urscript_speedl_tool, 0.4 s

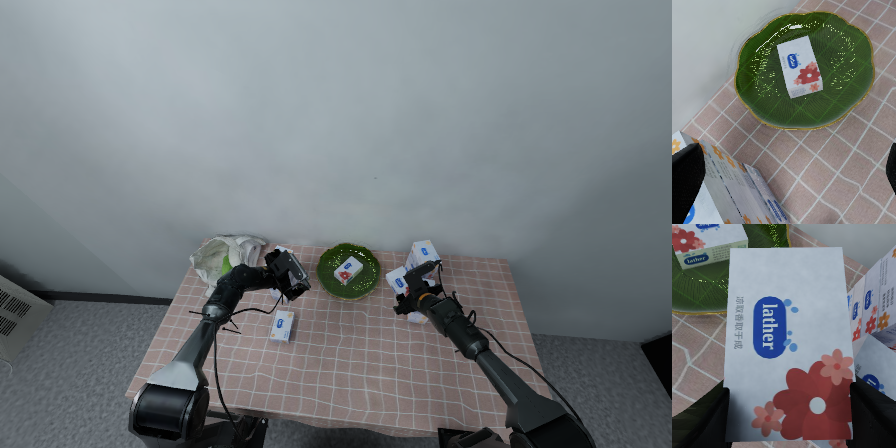R 222 772 386, -11 78 61, 89 -19 40, 54. L -112 720 423, 50 70 51, 56 19 -81, 99. Camera 962, 0 76 65, 100 -1 0

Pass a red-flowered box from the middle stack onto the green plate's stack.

speedl(in_tool([0.032, -0.063, 0.019, 0.22, 0.13, -0.55]), a=5) # right
rq_move(221) # right
speedl(in_tool([0.069, 0.067, 0.036, -0.28, 0.08, 0.61]), a=5) # left
rq_move(1) # left
